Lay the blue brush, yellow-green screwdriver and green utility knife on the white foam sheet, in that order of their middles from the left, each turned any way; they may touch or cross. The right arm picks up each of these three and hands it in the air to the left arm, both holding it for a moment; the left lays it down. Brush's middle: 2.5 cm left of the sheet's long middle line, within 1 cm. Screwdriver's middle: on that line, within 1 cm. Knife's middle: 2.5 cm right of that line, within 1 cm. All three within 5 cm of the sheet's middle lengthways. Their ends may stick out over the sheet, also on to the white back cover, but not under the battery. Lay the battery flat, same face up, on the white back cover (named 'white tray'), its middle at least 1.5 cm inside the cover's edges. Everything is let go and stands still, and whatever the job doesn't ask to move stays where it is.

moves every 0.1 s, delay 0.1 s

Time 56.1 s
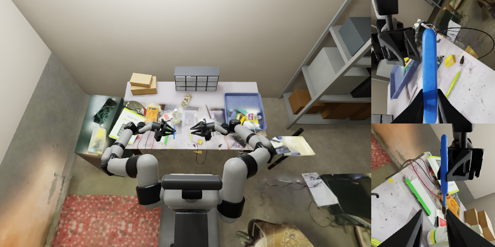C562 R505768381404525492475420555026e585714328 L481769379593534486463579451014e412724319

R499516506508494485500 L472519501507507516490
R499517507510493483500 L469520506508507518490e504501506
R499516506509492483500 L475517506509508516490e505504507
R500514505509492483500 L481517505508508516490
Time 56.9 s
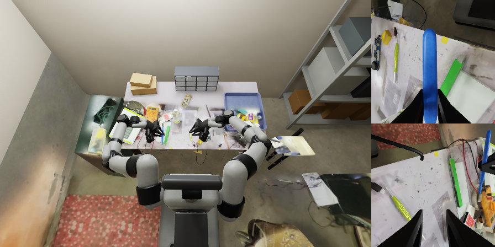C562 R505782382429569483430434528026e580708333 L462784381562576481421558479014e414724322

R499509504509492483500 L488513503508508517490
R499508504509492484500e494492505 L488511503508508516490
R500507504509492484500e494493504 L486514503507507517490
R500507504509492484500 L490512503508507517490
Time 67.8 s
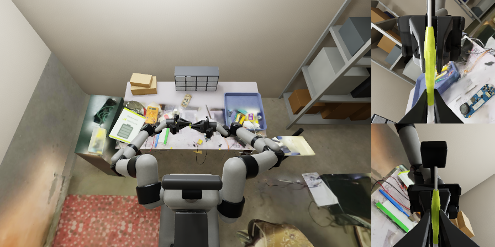C562 R504749378400500503502424565017e592711321 L507755387600500498499577436006e420734320

R518499502 L482501501
R523499502501500500540 L470507500503503506500
R525501504501501498540 L464515501505505512500
R517499504501501499540 L472509503504503509500e496494501
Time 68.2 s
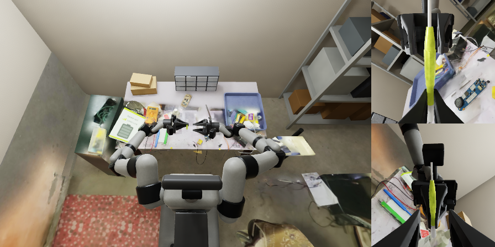C562 R510750377400501501500424565051e593710320 L499759386600508494490578439006e419732320

R515499504501501498539 L474509503505503509500e498497502
R516499504501501497527 L472516499506506512500
R516499504501501497512 L474519500504505511500
R517500504501501496500 L475517502506505512500
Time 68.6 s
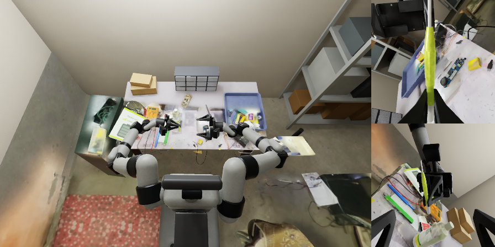C562 R514750378400504502498423564088e595708319 L487766386597523490475579444006e418729322

R518501502501500495500 L475515503508507515500
R515500503501500496500 L482510503505505511500
R514500503501501494500 L482511504505505511500e505500506
R514501502501500492500 L480516503507507514500e509501509
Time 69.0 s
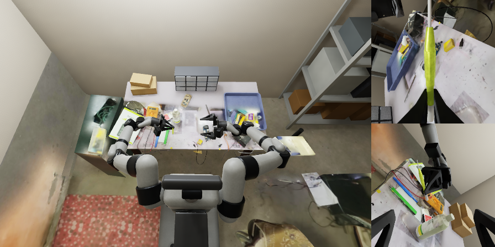C562 R519751378401511501492423564088e596704318 L479771387590541484456577454006e420727326

R518501503501500490500 L478517506508507515500
R517499504502500489500 L479519504508508517500
R517501504502501488500 L483514508509508517500
R516501504502500488500 L485514509509508517500
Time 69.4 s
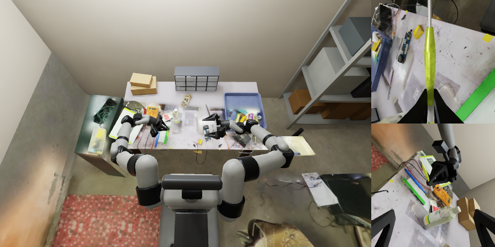C562 R525752378403526500480425563088e597699317 L470779389576562482436569468006e423726329

R513500502502499489500 L487514509508508517500
R513499503502500489500 L488515507507509517500
R513499503502500488500 L490512508508509517500
R512499503502500488500 L492507510509509515500
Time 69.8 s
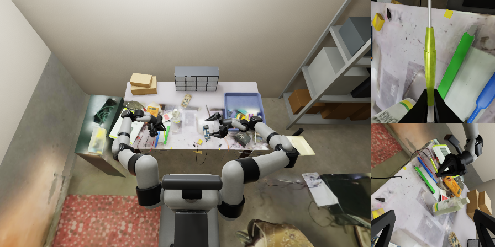C562 R529753377409541499467429562088e598692315 L465786391555582482417552482006e425725332

R511498503502500489500 L494507509509509515500
R511499502502500489500 L494509506508508516500
R510499503502500489500 L494510505508508517500
R510499503502499489500 L493514502507507518500
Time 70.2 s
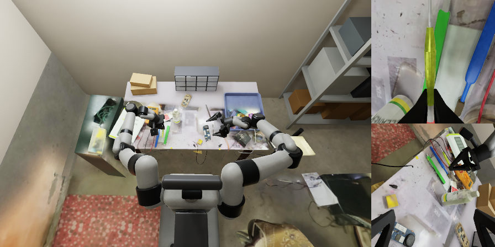C562 R532753378416555499456434561088e598687313 L462789395533594488406533500006e425725332

R510499502502499489500 L494513502507507518500
R509500502502500490500 L496511502507508517500e497499497
R509500502501500492500e503495494 L497511500506507516500e496496498
R509499502501500494500e503497495 L497507500506506514500
